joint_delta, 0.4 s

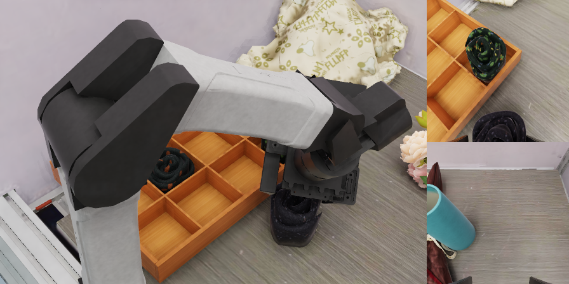R joints 1 72 71 -43 1 1, 329 -302 216, 72 0 -70, 0 -100 0, 74. L joints -14 92 60 -39 -33 -47, 324 291 67, 40 46 -79, 65 -75 -11, 74. Camera -121 2 701, 48 51 -72, 73 -68 1

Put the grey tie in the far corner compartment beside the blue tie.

L503516483530515524500
